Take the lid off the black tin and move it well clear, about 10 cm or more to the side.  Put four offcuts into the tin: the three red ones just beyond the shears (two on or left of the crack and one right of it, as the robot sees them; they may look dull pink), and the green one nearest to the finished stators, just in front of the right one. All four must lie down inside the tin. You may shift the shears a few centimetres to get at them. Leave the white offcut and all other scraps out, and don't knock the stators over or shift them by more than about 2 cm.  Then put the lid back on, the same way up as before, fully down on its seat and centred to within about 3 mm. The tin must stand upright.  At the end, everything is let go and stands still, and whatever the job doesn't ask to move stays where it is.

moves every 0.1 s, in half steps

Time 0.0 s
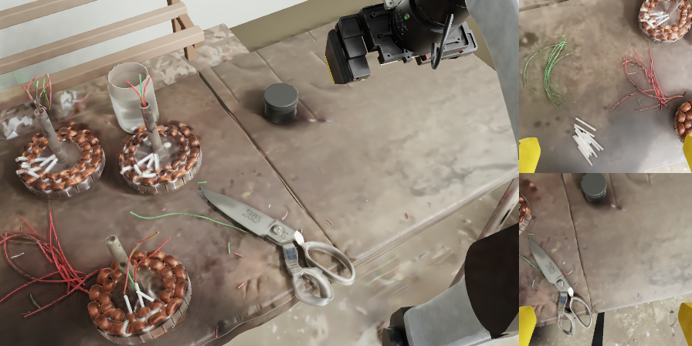C552 R537601372485588545595499533094 L399600323486588545595499531095

R494510513500500500491
R489520524498500499491
R481538544496502499495
R472554561
R471556564
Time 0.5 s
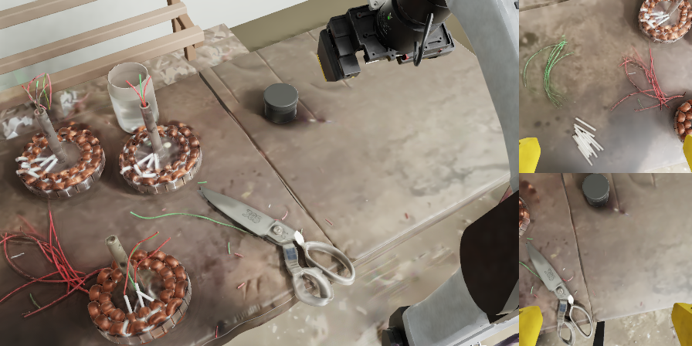C552 R534606378485589543594500534086 L399600323486588545595499531095

R472554569498504499500
R472550569
R469552572500506500500
R478540554
R478542554
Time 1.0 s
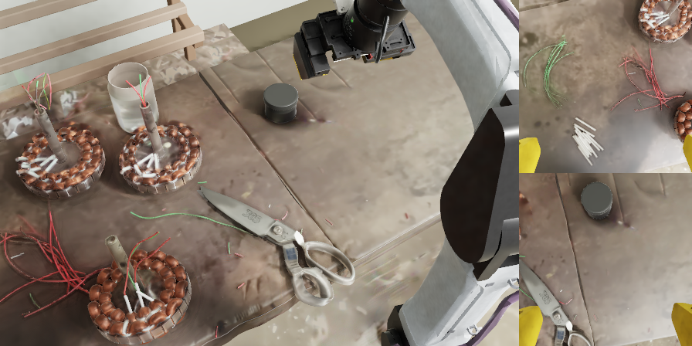C552 R529616390486590542595500533086 L399600323486588545595499531095

R477542558498504499500
R470550566
R476542554
R475534557500504500500
R474526561504506501500
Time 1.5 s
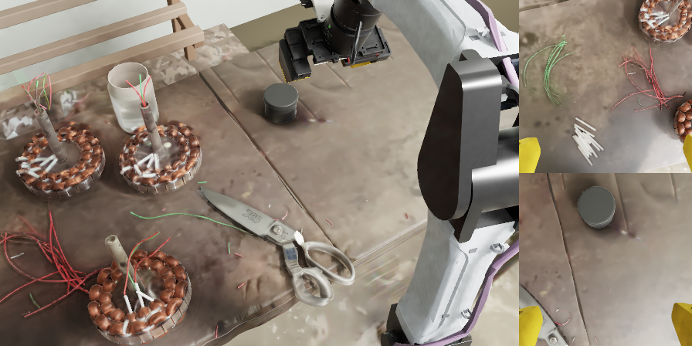C552 R525626400487591538595500532086 L399600323486588545595499531095

R466534574504504501500
R474532555
R476534555501504498500
R475532559
R469536572502504499500
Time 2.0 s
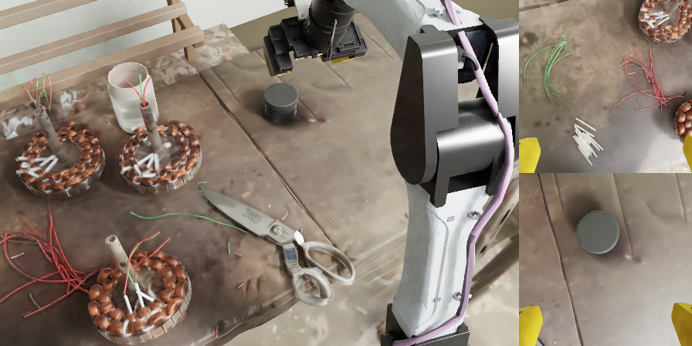C552 R519634412487592538595500531086 L399600323486588545595499531095

R476534555
R477540552498504499500
R476542554498504499500
R470546562498504499500
R477540543
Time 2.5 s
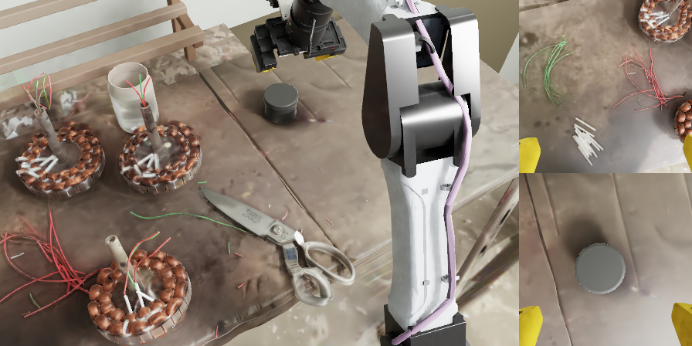C552 R515643423488592537595500531086 L399600323486588545595499531095

R484546527492504498500
R492544514490504497500
R491542516492504498500
R493546508489504495500
R495536503491502495500
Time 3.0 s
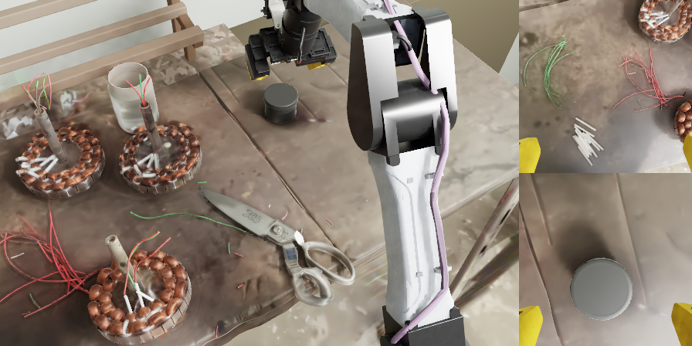C552 R513651427489594534596500530086 L399600323486588545595499531095

R496530499493502496500
R499526496492502498500
R499526496492502498500
R500532494490502497500
R500536494490502497500
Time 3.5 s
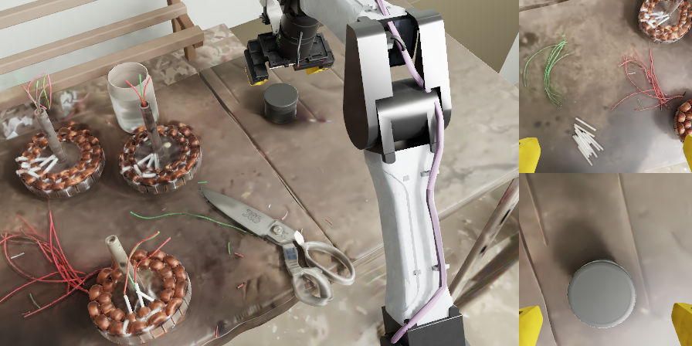C552 R513654427490594532596500530086 L399600323486588545595499531095

R500534494490502497500
R499532496490502497500
R499526496492502498500
R499520496492502498500
R499512496494502498500
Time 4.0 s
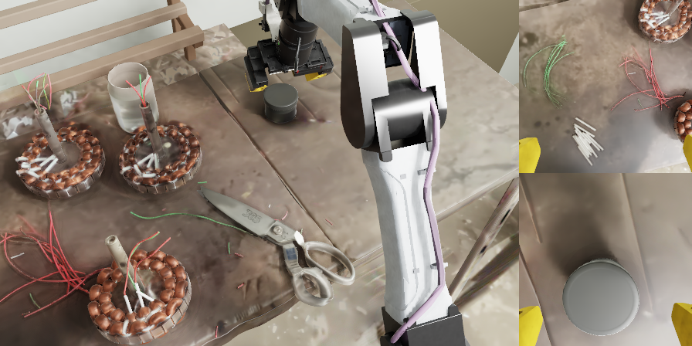C552 R513657427491595530596500529086 L399600323486588545595499531095

R499510496
R500510494494502498500
R500512494494502498500
R500510494
R500508494
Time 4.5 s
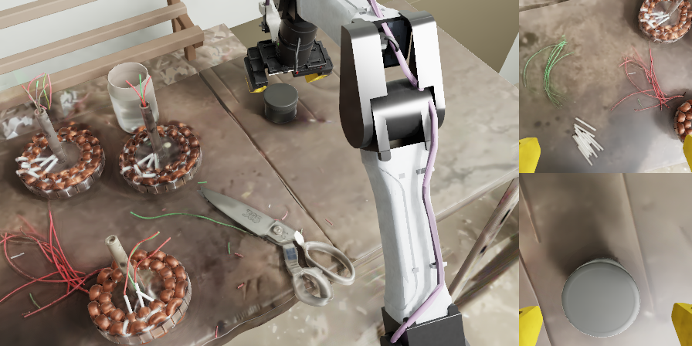C552 R513658427491596528596501529086 L399600323486588545595499531095

R499504496
hold
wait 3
R498510501
R493520502497500503500
R494528500495500503500
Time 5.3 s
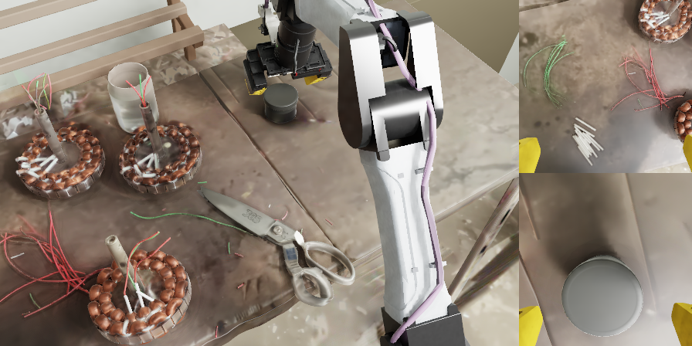C552 R513659426492596527596500528086 L399600323486588545595499531095

R496534501493500502500
R496528501
R496518501498498501500
R496510501
R496510501
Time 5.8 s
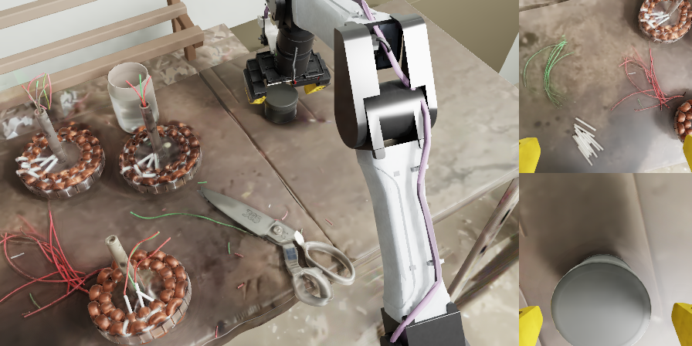C552 R513664426493597523596500528086 L399600323486588545595499531095

R496510501499498502495
R496510501499498502495
R496510501499498502492
R496508501499498502492
R496506501499498504492
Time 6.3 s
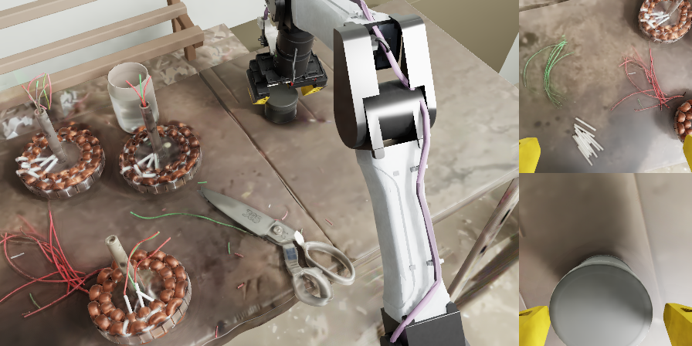C552 R513665426493597523596501528074 L399600323486588545595499531095

R496504501499498502492
R496504501499500502492
R498502501499500502492
R500500500500500500492
R500500500500500500492
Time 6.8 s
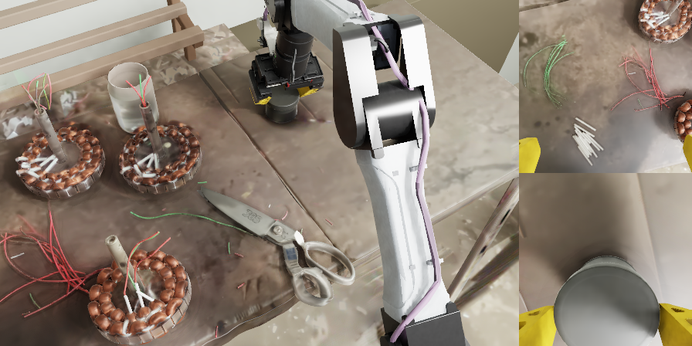C552 R512665426492597523596501528064 L399600323486588545595499531095

R500500500500500500495
R500500500500500500495
R499476502506500502506
R499452504512500503500
R500420506517500505500
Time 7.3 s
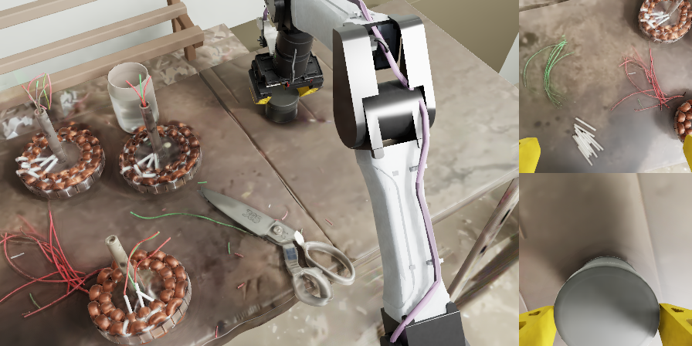C552 R512665426492597523596501528064 L399600323486588545595499531095

R502388507525500507500
R532388513525508507500
R561402520523514507500
R572434519517516505500
R589470517510520503500
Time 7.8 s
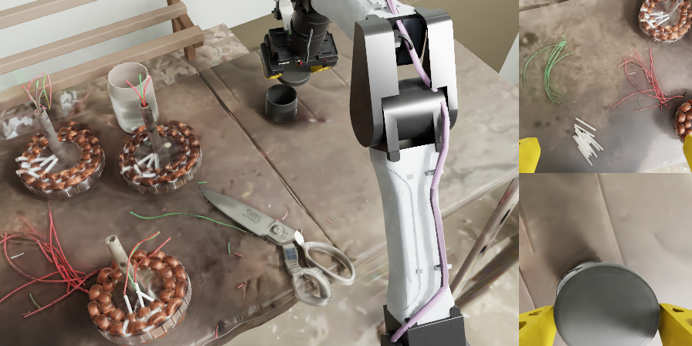C552 R519653429490594533597502523064 L399600323486588545595499531095

R590488513506520500500
R585486514508518500500
R585490516508518500500
R587496517508518500500
R577496516506516500500
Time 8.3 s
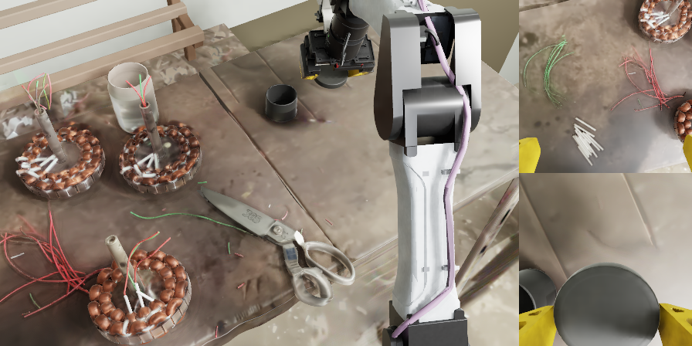C552 R536657432495594534599502510064 L399600323486588545595499531095

R560516509502514501500
R546536505496510499500
R527536500496506499500
R517550492490504499500
R511550491490502499500
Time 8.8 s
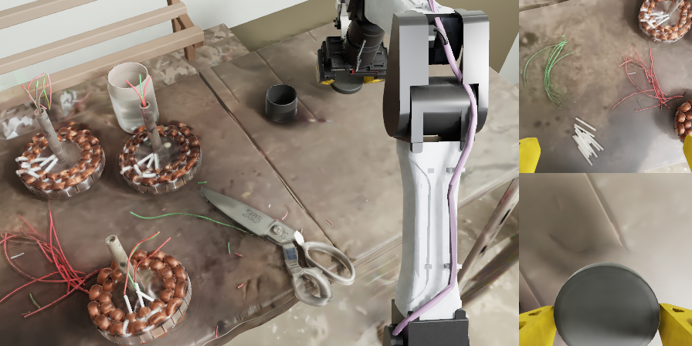C552 R542662433497594533600502505064 L399600323486588545595499531095

R510538493492502500500
R510536493492502500500
R509532492492502500500
R509530492494502498500
R508524494494502498500
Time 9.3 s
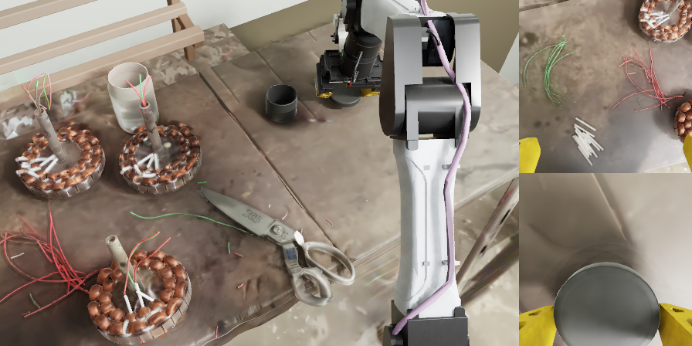C552 R542669432497596528600502505064 L399600323486588545595499531095

R510520495
R510520495494502498500
R508522494
R509522492494502498500
R510516495
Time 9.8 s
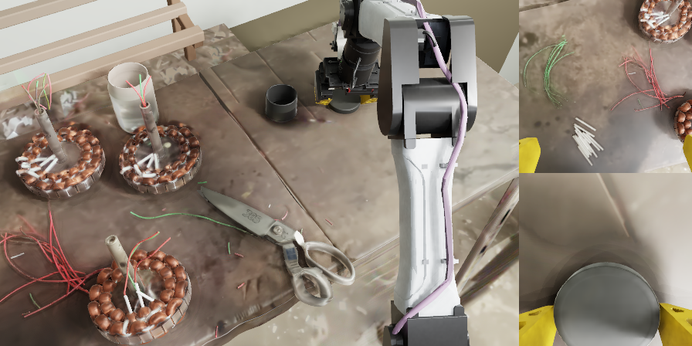C552 R542673432497597525600502505064 L399600323486588545595499531095

R509510496
R509506496
R510506495
R510506495
R510506495
R510506495
R508506494
R508506494
R504506493
R504506493
R504494495
R503484497502500501500
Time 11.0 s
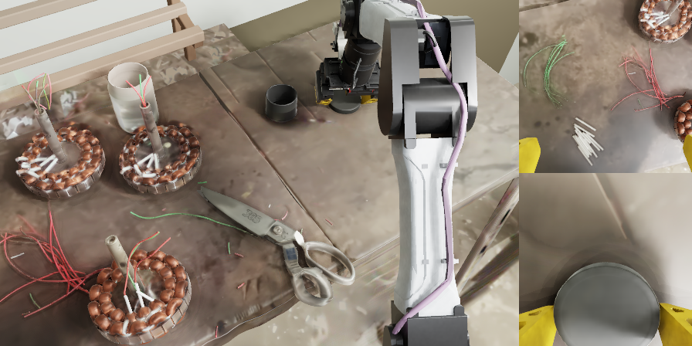C552 R543674432497597525600502505064 L399600323486588545595499531095

R502478499502500501521
R502474499504500501521
R503450503508504502513
R503424505514508502500
R501386504521516506500
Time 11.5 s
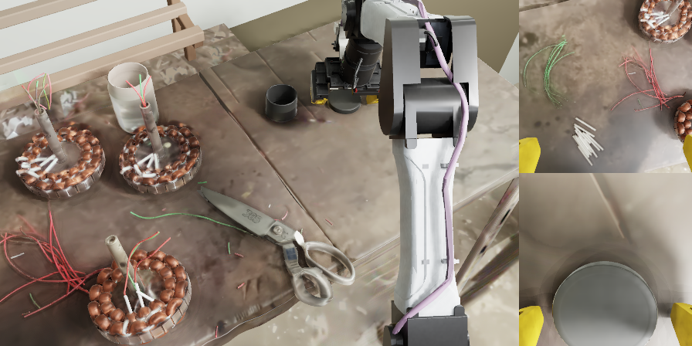C552 R543673432497597526600502504085 L399600323486588545595499531095

R495348503531522509500
R494360507529518508495
R478392481521516508495
R465436455510516509492
R457466431499518510492
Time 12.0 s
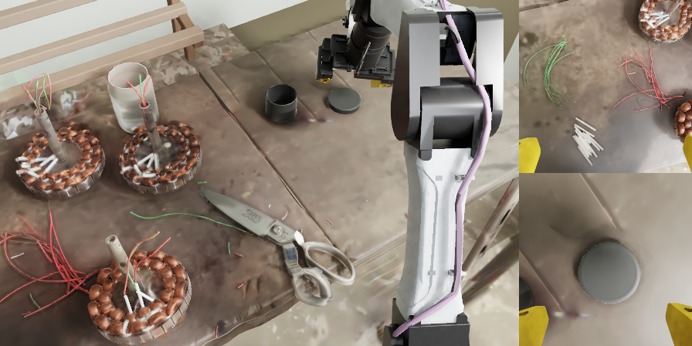C552 R542659426496594533600507493076 L399600323486588545595499531095

R448466429501516511492
R446456434505518510492
R450454436505518510492
R464452465510516507492
R467458463508516507492
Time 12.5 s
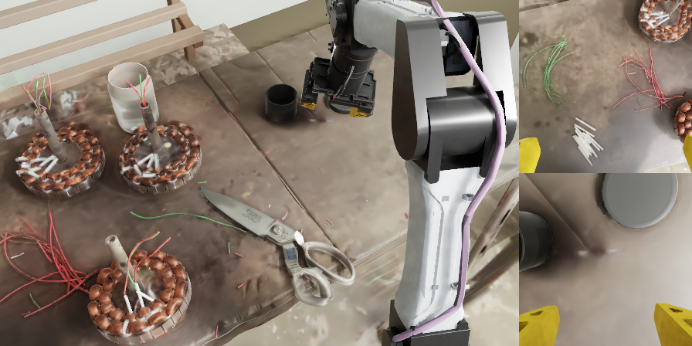C552 R533659411494596528598511485061 L399600323486588545595499531095

R463466454506516508492
R456470435502518507492
R465464457507512506492
R464462458507514506492
R466466453504516507492
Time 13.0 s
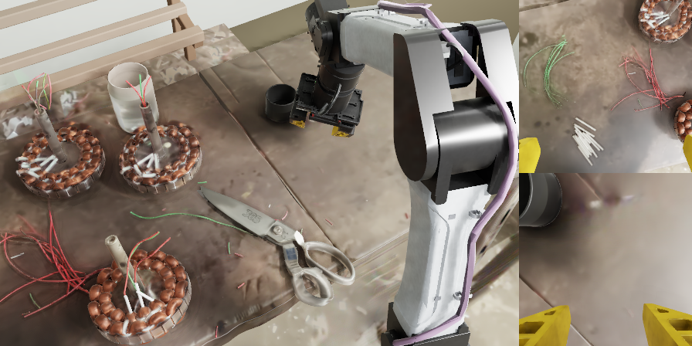C552 R527660400493597524596513477046 L399600323486588545595499531095

R461472435502518507492
R466470453505514506492
R466472451504516507492
R467474449502518507492
R462478431500518506492
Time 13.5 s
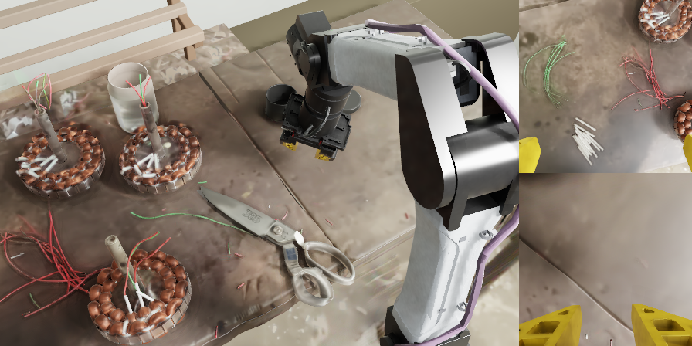C552 R520661387491597521594515469031 L399600323486588545595499531095

R468474451503514505492
R469478449501516504492
R470486446496520505492
R469492433494520505493
R475504443491518502500
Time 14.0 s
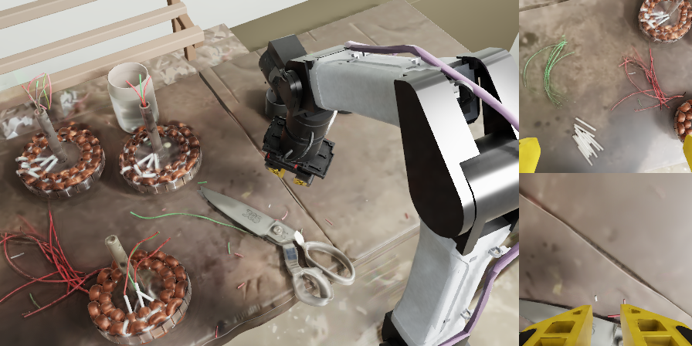C552 R513662375490598516591515462018 L399600323486588545595499531095

R486510461490518497500
R495516476491518495500
R498520477489514495500
R500520477490510493500
R503516484492508493500
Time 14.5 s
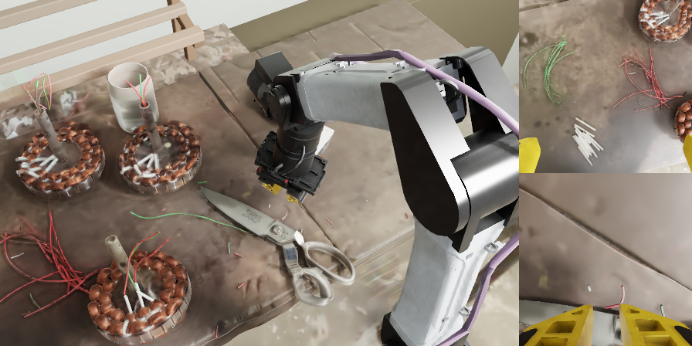C552 R511667371492599511588512453017 L399600323486588545595499531095

R501512488493506494500
R503512488493506494500
R503512488493504494500
R503512490493504494500
R503512490493504494500
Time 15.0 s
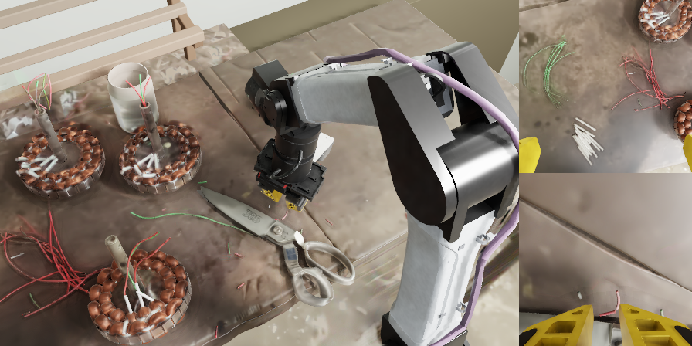C552 R512670370495600506587508450017 L399600323486588545595499531095

R502506492495502494500
R502498494
R499492496
R499490496
R501490496
R499490496
R501490496
